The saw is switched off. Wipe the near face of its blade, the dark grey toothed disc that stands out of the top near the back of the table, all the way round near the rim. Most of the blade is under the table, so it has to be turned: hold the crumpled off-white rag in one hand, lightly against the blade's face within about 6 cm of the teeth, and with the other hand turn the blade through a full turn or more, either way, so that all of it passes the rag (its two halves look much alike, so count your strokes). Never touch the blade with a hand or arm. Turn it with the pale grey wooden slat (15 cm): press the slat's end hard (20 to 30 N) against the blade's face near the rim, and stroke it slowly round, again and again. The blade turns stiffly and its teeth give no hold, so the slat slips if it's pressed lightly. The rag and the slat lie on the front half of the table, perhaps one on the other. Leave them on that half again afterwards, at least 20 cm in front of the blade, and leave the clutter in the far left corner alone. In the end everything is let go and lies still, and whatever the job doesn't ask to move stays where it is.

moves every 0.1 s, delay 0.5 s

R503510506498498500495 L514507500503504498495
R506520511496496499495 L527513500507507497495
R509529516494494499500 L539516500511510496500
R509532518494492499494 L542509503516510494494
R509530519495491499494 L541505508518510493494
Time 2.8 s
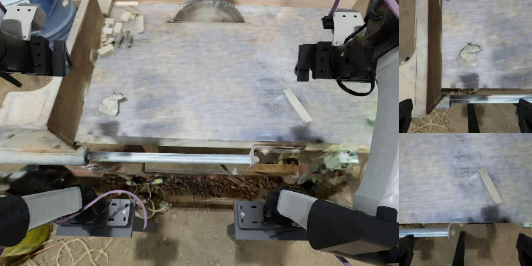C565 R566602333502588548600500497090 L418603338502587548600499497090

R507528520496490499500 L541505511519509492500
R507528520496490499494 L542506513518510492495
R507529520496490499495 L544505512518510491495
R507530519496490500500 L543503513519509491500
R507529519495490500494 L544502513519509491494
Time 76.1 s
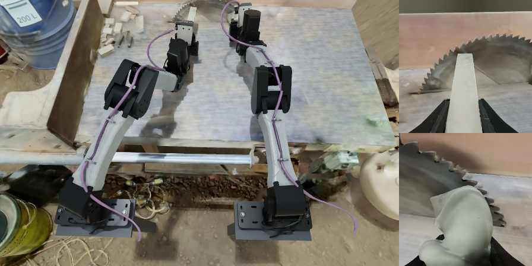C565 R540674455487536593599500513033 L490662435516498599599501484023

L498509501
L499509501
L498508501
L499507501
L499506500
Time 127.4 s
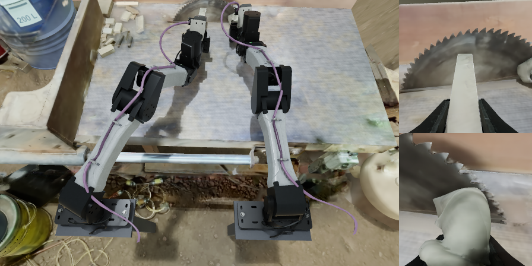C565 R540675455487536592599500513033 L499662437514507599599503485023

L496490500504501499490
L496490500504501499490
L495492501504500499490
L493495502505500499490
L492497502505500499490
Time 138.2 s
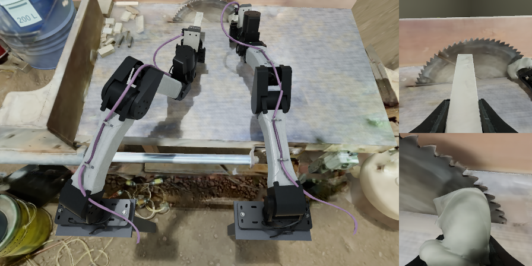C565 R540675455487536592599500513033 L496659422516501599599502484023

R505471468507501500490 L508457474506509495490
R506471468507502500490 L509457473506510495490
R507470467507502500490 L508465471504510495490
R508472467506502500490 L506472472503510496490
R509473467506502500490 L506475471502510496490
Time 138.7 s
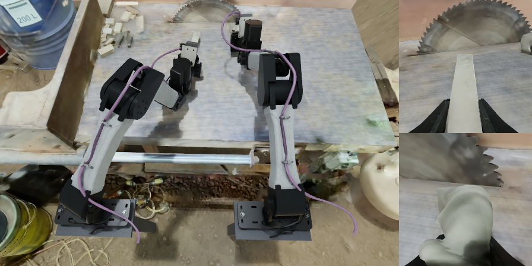C565 R541678441488543589599501513033 L493672414519514597598506481023

R510475466506502500490 L506475470502510496490
R511478466505503500490 L506474471502509496490
R512480465505503500490 L507473471503509496490
R511480465504503500490 L507473471503510496490
R511481466504502500490 L506475471502510496490
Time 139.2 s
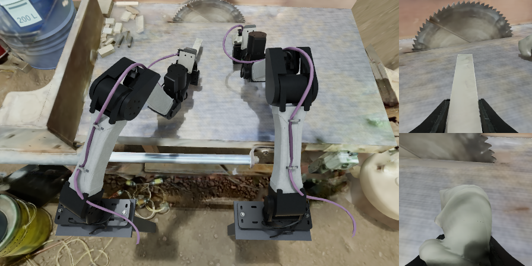C565 R542675424488544589599501513033 L493669403527516595596505472023

R511481465504502500490 L505476470502510496490
R511482463504503500490 L506476470502510496490
R510484464503502500490 L506477471502509496490
R509485464503502500490 L506479471502509496490
R510485463503502500490 L506481471502509496490
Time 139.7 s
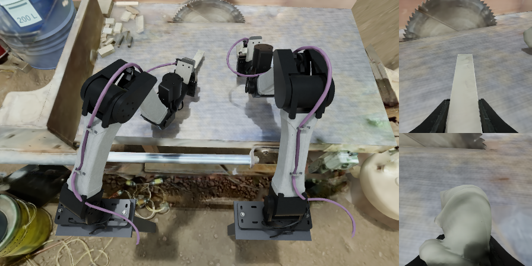C565 R546673406491545589599501510033 L493671390536522591593504463023

R510487463503502500490 L505482473501509496490
R509490465502502500490 L506485480502507496490
R508492469502502500490 L506486486504506496490
R506494473 L506489489504504496490
R506495477 L504492490504503496490
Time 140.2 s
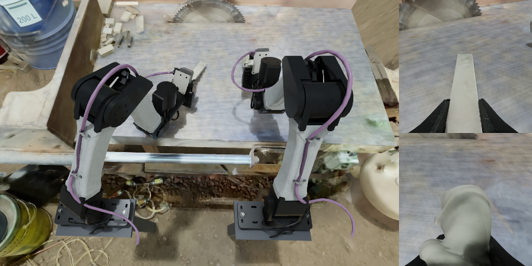C565 R549670391493546589600501508033 L492671380542526587589503455023

R504494487503501499490 L503494492503503497490
R503496491503501499490 L502499492502502498490
R501498493503500499490 L501503492
R501501492 L501504492
R501503492 L500504492
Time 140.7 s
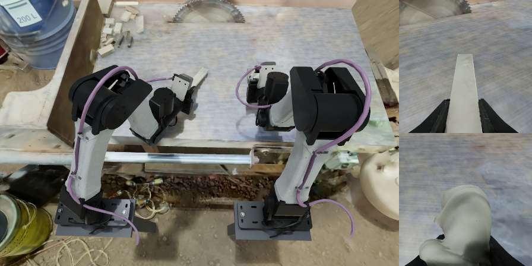C565 R552670377495547588600501505033 L493671374547526584587502451023

R501503494 L500501494
R501506493 L500500494
R501510493 L500501493
R501514492 L500503493
R501514492 L500503493
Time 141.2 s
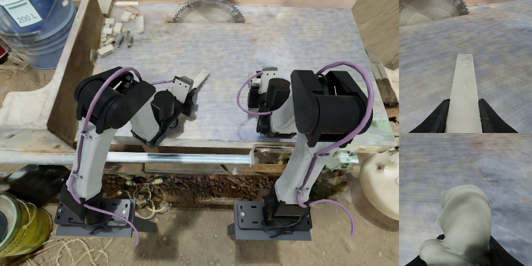C565 R553670373496546589600501505033 L494673373548525584587502450023

R501510494 L500502494
R501506496 L500502494
R501506496 L500502494
R501507496 L500502494
R501507496 L500501494
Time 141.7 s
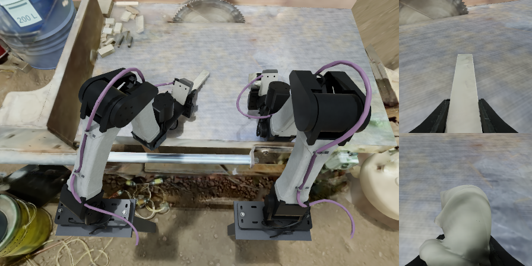C565 R553670372496544590600500505033 L494674372548523584587502450023

R501507496 L500502495
R501505497 L499501496
R501503498 L499501498
R500501499
hold
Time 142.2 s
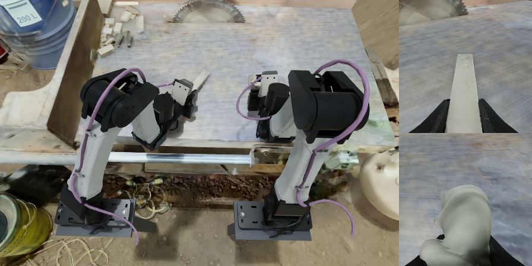C565 R553671372496544590600500505033 L494674372549523584586502450023

hold
hold
R499505500
R500511500
R500512500
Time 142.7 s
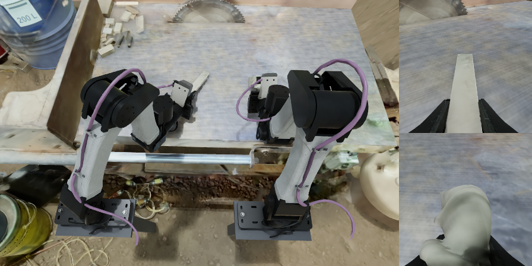C565 R553673371496545589600500505033 L494674371549522584586501450023

R500509501
R500500503502500501540 L501501499499501500531
R500497503503500500540 L501501499499501500531
R500496503502500500540 L501500499500501500526
R500498502501500501521 L501497502
R500499501500500501516 L501495502
R500499501500500500507 L500495503
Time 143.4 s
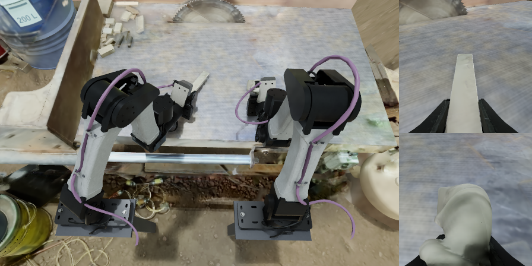C565 R553677370496546588600500505037 L494674371549523584586501449027

L500495503
L500495503
L501495502
R499486489 L500478499
R498473477 L500462495
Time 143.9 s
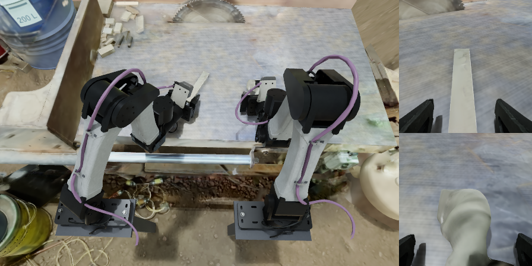C565 R553676370496545589600500505089 L494675370550525583585501448053

R498458471 L498448489
R498449475 L499441485
R499451482 L498451480
R499459482495500501500 L495464477495498503500
R499467482491500501500 L493471475493498504500
R499468484490500501500 L492472474493497505500
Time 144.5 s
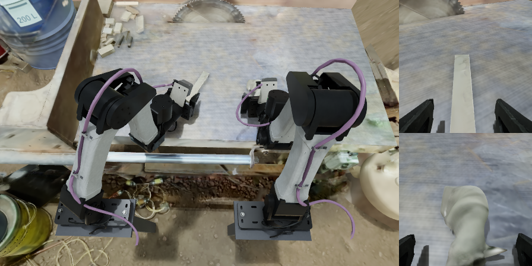C565 R553672366496545589600500505089 L494669369551523583585501448053

R498482489490500501500 L492486482493497505500
R499498491491500501500 L493503490493497505500
R499514492490500501500 L492520496492497506500
R499514494492500500500 L493523498492497506500
R499506497496500500500 L494518498494497504500
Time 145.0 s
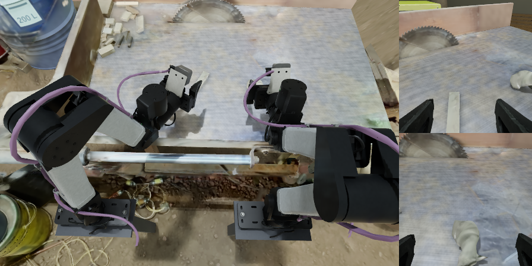C565 R553644361496537593600499505089 L495641361553516583584500446053

R499502499 L494515498495498503500
L495511499497498502500
R500498501 L497507499
R500496501 L499503500
R500496502
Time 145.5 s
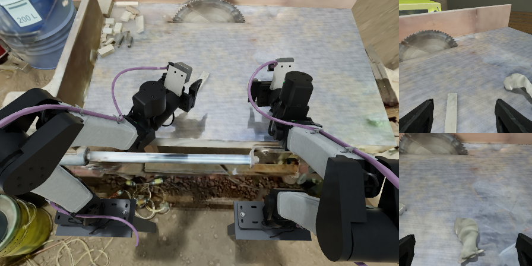C565 R553643359496543590600500505089 L495638359552519583585501447053

R500496502
R500496501
R500497501
R499497501
R500498501 L500498500
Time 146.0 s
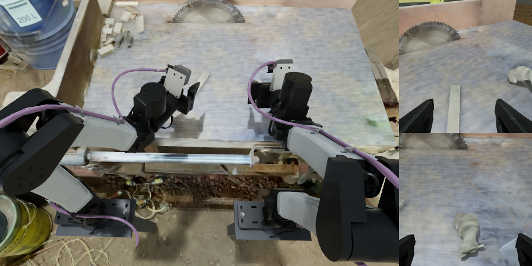C565 R553645358496546589600500505089 L494641358550523584586501449053

R500498500 L500498500
R499498500 L501498500
L501497500
L501497500
L500497501
L500498500
L500498500
L501498500
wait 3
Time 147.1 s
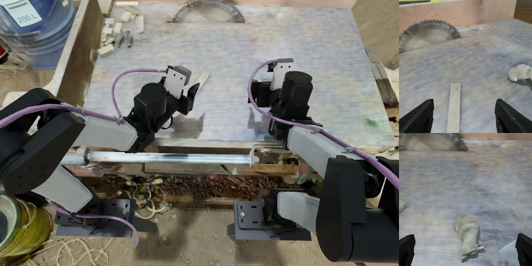C565 R553644359496545589600500505089 L494642358550523584586501449053

hold
hold
hold
hold
hold
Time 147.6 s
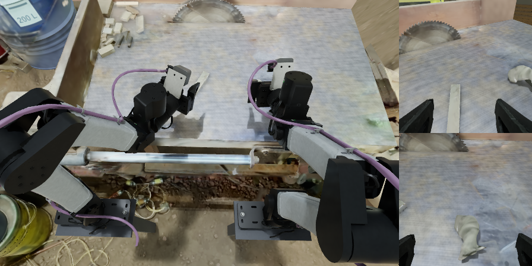C565 R553644359496545589600500505089 L494642358550523584586501449053

hold
hold
hold
hold
hold
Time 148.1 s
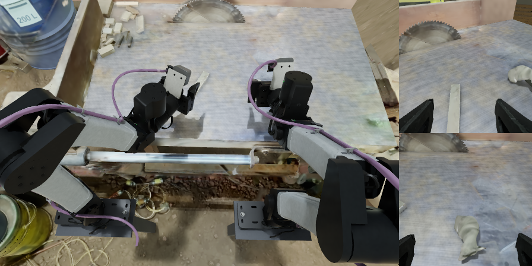C565 R553643359496544590600500505089 L494642358550523584586501449053

done
